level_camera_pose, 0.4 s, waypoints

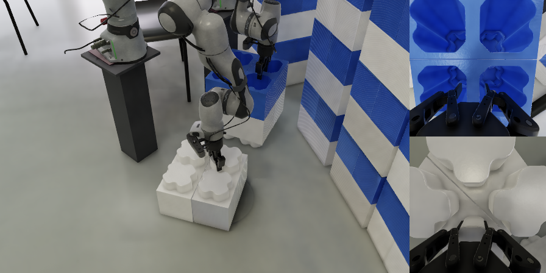R 3 1181 1144, 4 100 3, -44 -1 90, 55. L 231 1008 1555, -5 100 3, 48 0 88, 64. Camera 1353, -2 67 75, 100 4 0
R501795536504600503456499590055 L558752639495600503548500588064

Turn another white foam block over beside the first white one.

R501795536504600503457499590021 L558758638495600503547500588060
